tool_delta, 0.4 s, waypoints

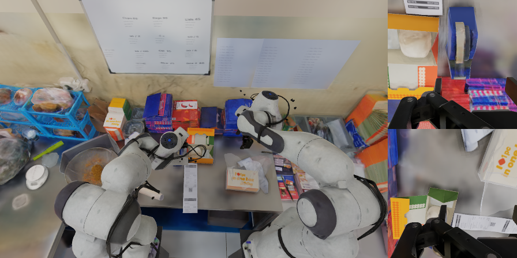R 235 964 589, -20 98 -3, 13 0 -99, 86. L -110 1042 601, -1 90 43, -100 0 -2, 84. Camera 1230, 0 82 57, 100 1 0

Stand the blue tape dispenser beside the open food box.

done
